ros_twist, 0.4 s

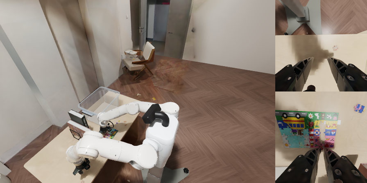R 545 27 24, 12 5 -99, -10 99 4, 13. L 420 361 72, 0 0 -100, -8 100 0, 39. Camera -158 501 1169, 43 -67 -61, -84 -54 0

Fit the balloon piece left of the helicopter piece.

right_twist: {linear: {x: 0.003, y: 0.000, z: -0.014}, angular: {x: -0.02, y: -0.01, z: -0.01}}
right_gripper: {position: 0.010}
left_twist: {linear: {x: 0.000, y: 0.000, z: 0.000}, angular: {x: 0.00, y: 0.00, z: 0.00}}
left_gripper: {position: 0.040}
